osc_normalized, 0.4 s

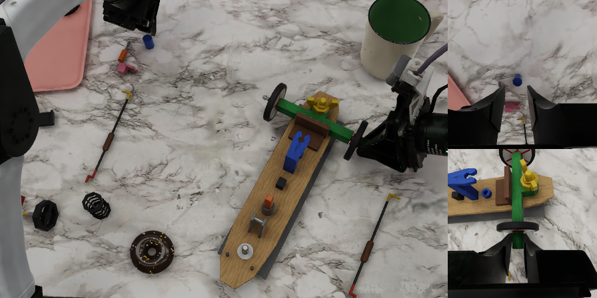R 300 -179 66, 34 80 -49, 87 -46 -14, 18. L 536 201 63, 49 -16 -86, -31 -95 0, 35. Camera 1 -1 697, 41 6 -91, 4 -100 -5

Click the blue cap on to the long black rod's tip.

[0.000, 0.000, 0.000, 0.000, 0.000, 0.000, 0.89, 0.018, -0.007, -0.085, 0.006, -0.001, 0.005, 0.21]
